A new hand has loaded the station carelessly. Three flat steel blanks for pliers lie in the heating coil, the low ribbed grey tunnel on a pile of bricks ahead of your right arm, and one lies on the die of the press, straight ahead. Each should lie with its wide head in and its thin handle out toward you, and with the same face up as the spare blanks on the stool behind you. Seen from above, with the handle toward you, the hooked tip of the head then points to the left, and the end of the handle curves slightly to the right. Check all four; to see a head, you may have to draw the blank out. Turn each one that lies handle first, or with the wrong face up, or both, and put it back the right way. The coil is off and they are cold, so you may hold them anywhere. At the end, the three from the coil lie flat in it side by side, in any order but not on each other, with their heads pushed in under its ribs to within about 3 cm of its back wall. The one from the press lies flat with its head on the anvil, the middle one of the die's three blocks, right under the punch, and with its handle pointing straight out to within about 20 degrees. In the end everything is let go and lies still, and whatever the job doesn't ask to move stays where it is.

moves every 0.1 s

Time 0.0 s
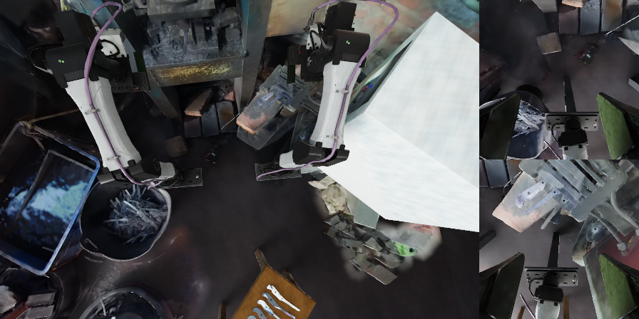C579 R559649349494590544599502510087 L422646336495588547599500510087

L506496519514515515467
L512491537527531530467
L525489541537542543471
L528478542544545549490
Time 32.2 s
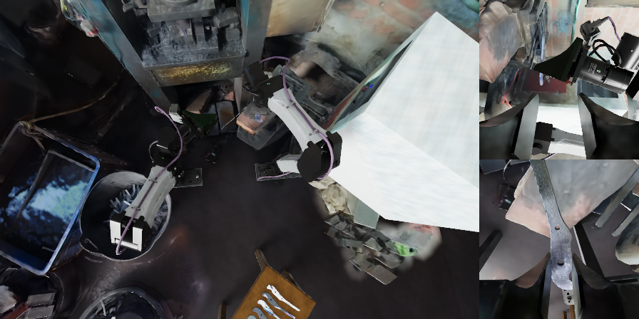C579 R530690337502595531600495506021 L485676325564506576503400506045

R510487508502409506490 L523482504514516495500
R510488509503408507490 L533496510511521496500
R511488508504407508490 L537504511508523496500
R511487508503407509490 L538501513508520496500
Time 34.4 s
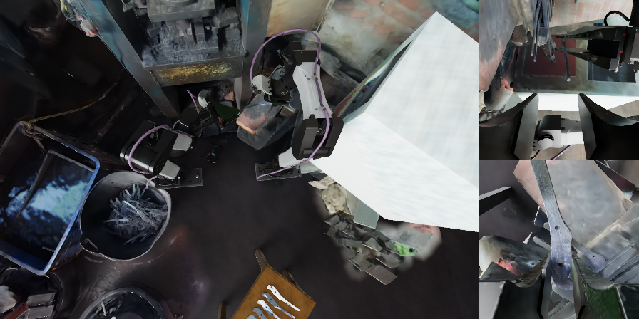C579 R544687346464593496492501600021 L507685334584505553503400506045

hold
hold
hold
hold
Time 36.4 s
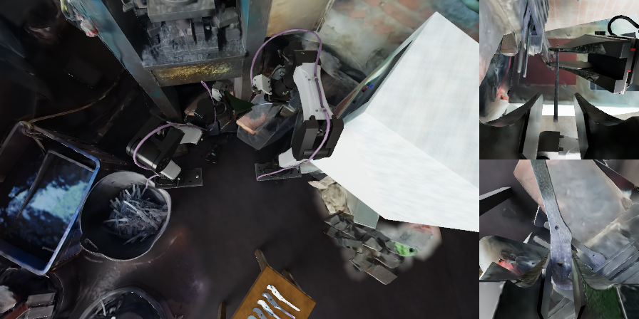C579 R544686346464593497493500600021 L520682340585507552506400503035

L500502499
hold
hold
hold
L500500499500500500465
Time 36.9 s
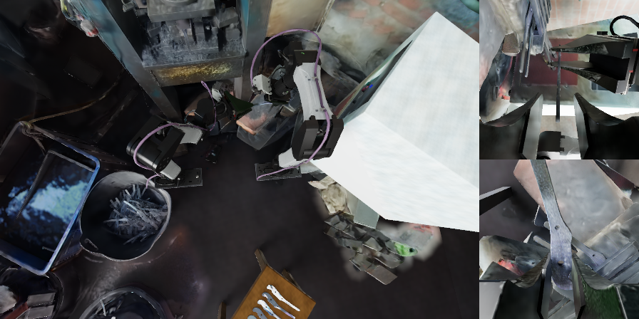C579 R544686346464593497493500600021 L520683340585508552507400503026

L500500499500500500465
L500499499500500500484
hold
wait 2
R500500500500499500524
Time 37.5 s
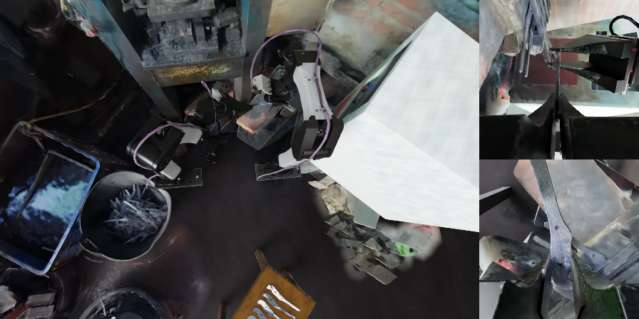C579 R544686346464593497493500600022 L520683340585508552507400503004

R500500501500500500524
R500500501500500500521
L500497500
L500495500
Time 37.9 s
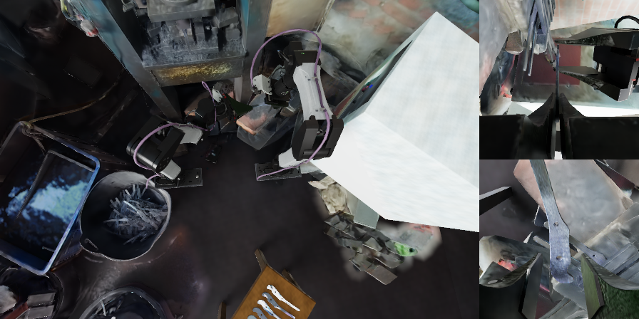C579 R544686346464593497493500600044 L520684340585510552508400505004

L499495501
L499495501
R506484497497508500506 L499495501
R512469494495517501506 L499495501
R516454498496540502500 L500495500
R519449499496559503500 L500495500
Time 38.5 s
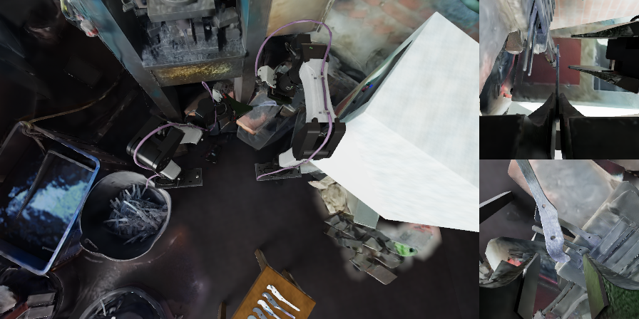C579 R547678348464593506514499599049 L520684340585510552508400505004

R519449497497572505500 L493496507502485499498
R519448496498578505500 L485497513502469500498
R521448496499580505500 L482497508501460500498
R522450498500580504500 L480493506502456500498
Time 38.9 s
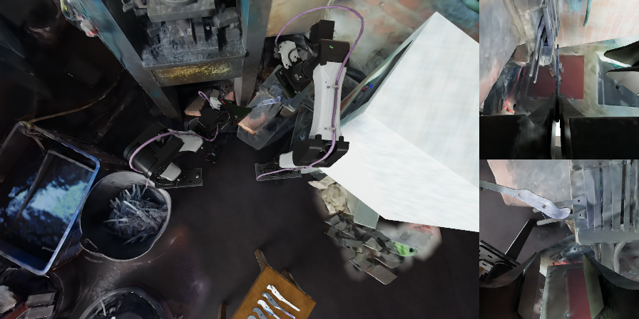C579 R553662348474591531576500565049 L519685338572511569510401505004

R521453501502569504500 L480492504502456498498
R519455504504558503500 L479494503501457498498
R514470502503539502500 L486498504500463497498
R510486501500524501500 L493498504500468496498
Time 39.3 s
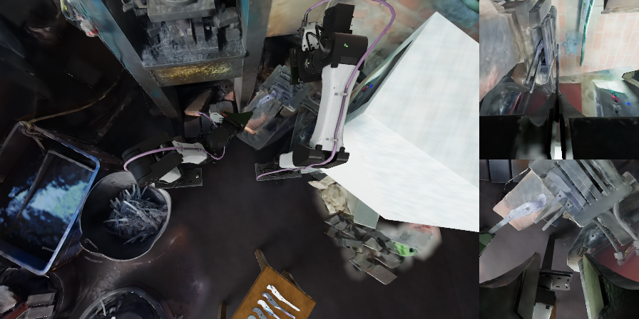C579 R557648349489588546598501522049 L520684334550509586509401505004

R507500500497513501500 L507505509500478497498
R506501501497508500500 L520511513500486498498
R505501504498505500500 L516508513500492498498
R505500505499504499500 L508501508500495497498
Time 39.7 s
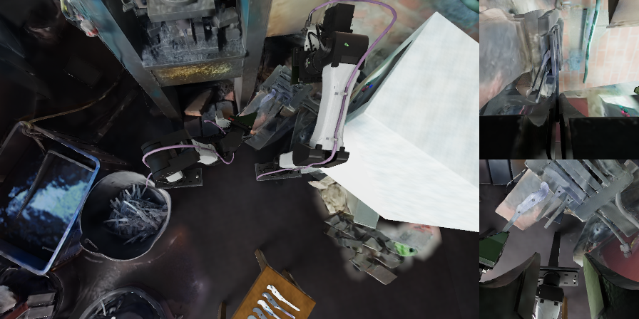C579 R558649348492590544599503512049 L524688335536509593510401506004

R504500505 L502495505500496496498
R503499502 L502495504500497496498
R502498501 L502496505500498497498
L503497504500499497498
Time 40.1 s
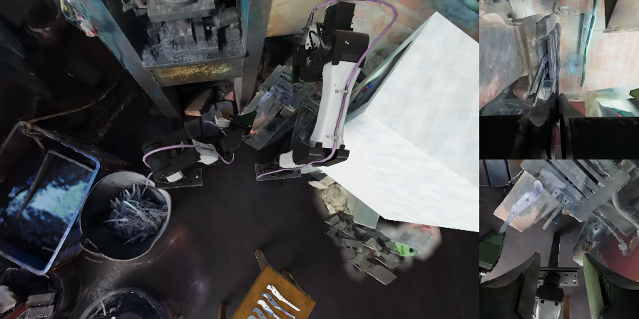C579 R559648349494590544599502510049 L524686336534508594508400505004

L503498503
L503501501
L501503501
L501503500
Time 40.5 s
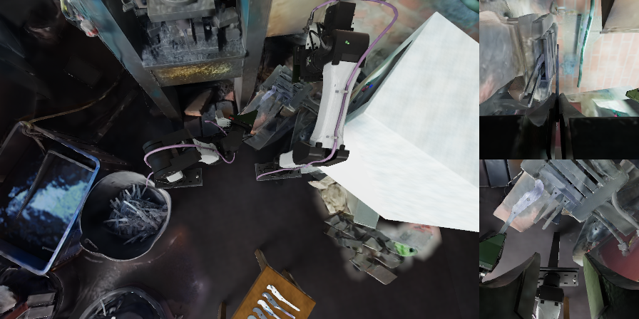C579 R559648349494590544599502510049 L525686336534507594506400505004

L500502500
hold
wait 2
L504511497498503501498
L508521493496507503498
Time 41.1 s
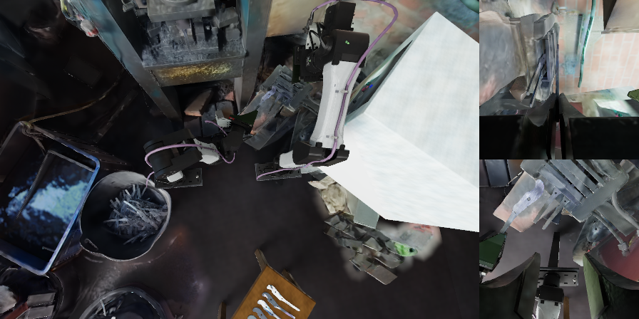C579 R559648349494590544599502510049 L525688336534508594507400506004

L506530493495506504498
L504533493495505505498
L503527502496504504498
L504520511498502502498
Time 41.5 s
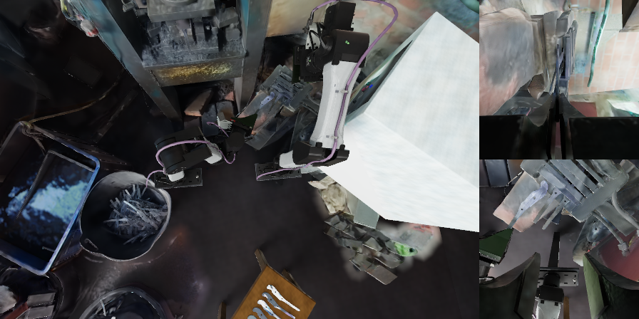C579 R559648349494590544599502510049 L526695336534513593510401510004

L514514520500503500498
L521514528502504500498
L524512532503504500498
L524509532505503500498
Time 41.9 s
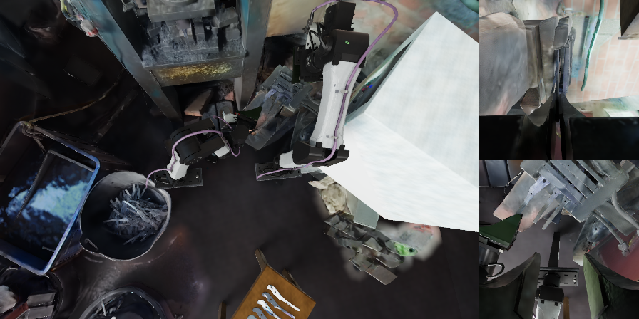C579 R559648349494590544599502510049 L531697346533509594504400508004

L523507523505502500498
L521506515505501500498
L513504506503501501498
L506503502502502502498
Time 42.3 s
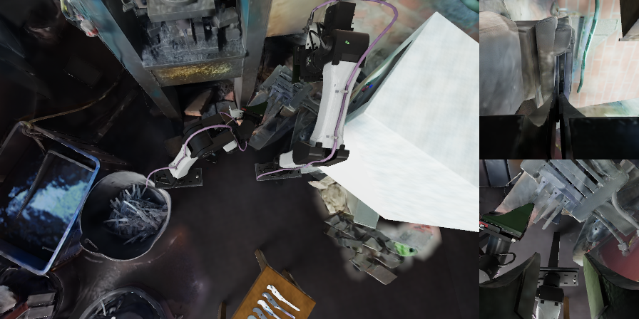C579 R559648349494590544599502510049 L538699353533504594501400504004

L501502499501502502498
L501502499
L501502499
L501502499
L501502499
hold
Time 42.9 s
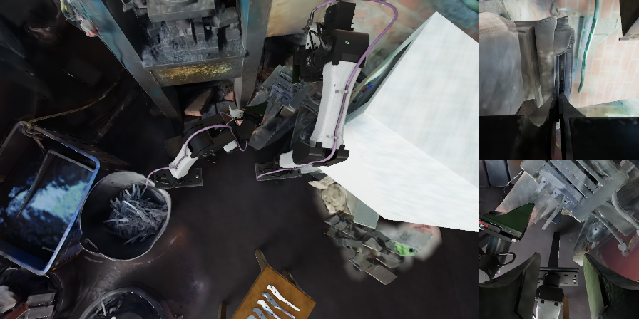C579 R559648349494590544599502510049 L538699353533504594502400503004

hold
hold
hold
hold
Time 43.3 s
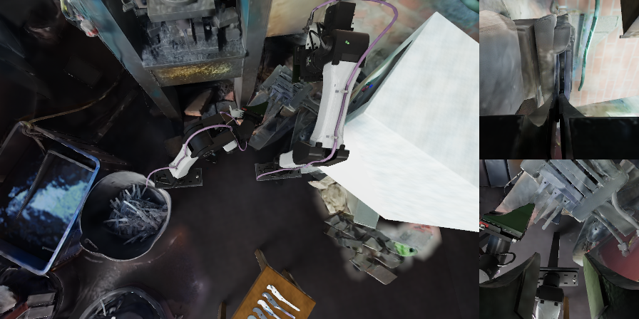C579 R559648349494590544599502510049 L538699352534503594503400503004

hold
hold
hold
L499501499500500500534
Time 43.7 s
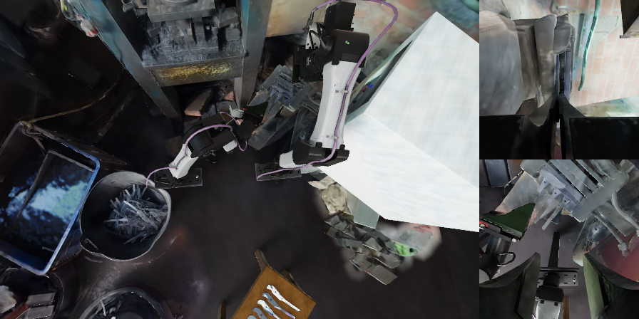C579 R559648349494590544599502510049 L538699353535503594502400503008

L499501499500500500534
L499502499500500501524
L499505499
L499506499
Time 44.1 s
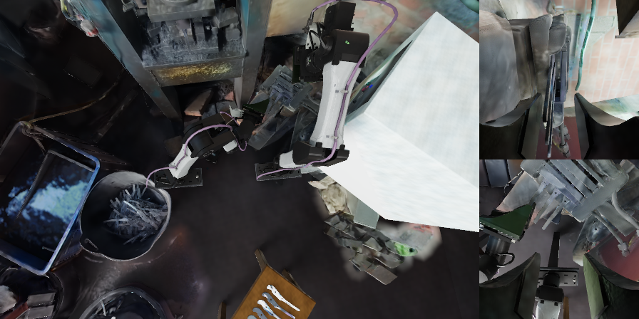C579 R559648349494590544599502510049 L538698353535502594501400502036

L499506499
L499505500
L488504493498500503505
L477502486497500505505
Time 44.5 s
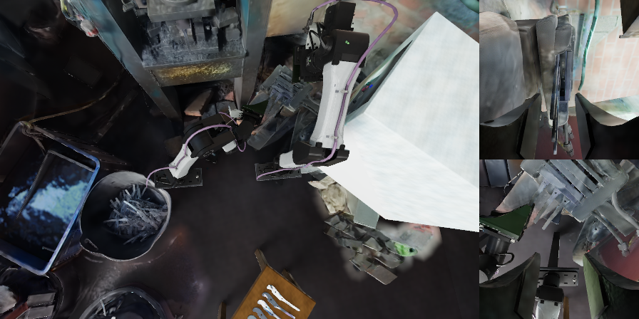C579 R559648349494590544599502510049 L536701351535505594505400504039

L466496479497500505507
L465478478499499501500
L467470480
L469474481501500498500
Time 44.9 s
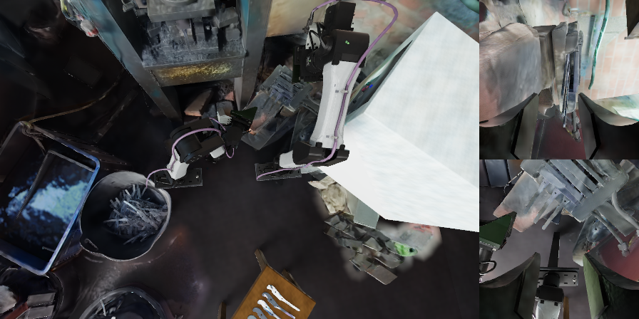C579 R559648349494590544599502510049 L525701344534510593510401507045

L480482488
L491484495
L500485500502499497500
L501486501502500497500
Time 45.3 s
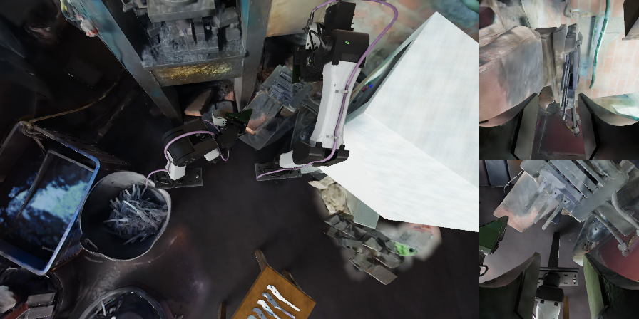C579 R559648349494590544599502510049 L520699341534511593511401508045

L501486501502500497500
L501487500502500497500
L501488500
L501492501
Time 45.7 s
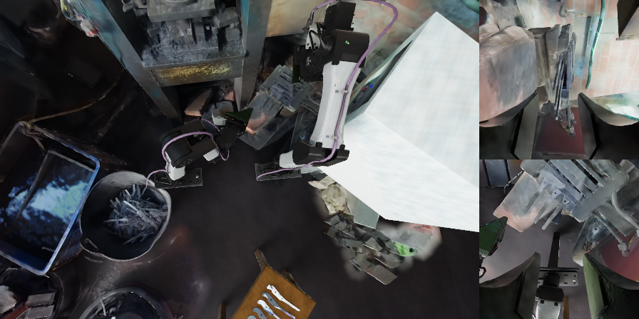C579 R559648349494590544599502510049 L520696341534509594509401506045

L500497500
hold
hold
hold
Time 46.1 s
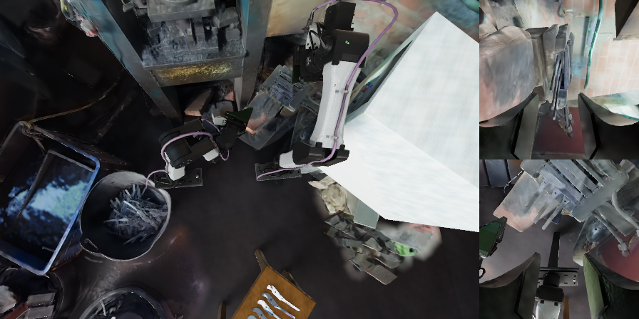C579 R559648349494590544599502510049 L520696341534508594508401506045

hold
hold
hold
hold
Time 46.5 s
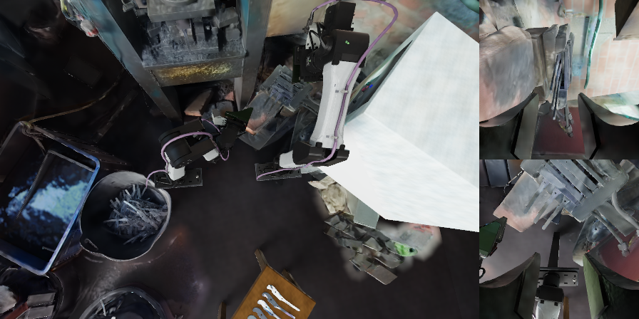C579 R559648349494590544599502510049 L520696341534508594508401506045

hold
hold
hold
hold
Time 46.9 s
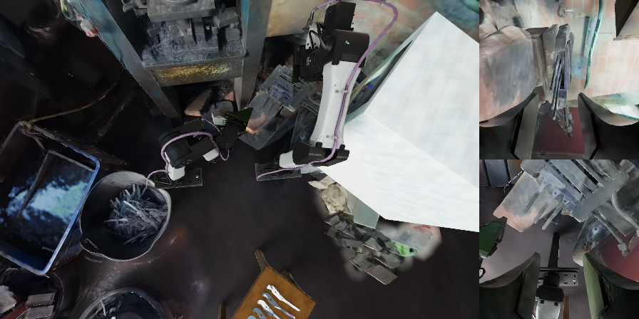C579 R559648349494590544599502510049 L520696341534508594508401506045

done
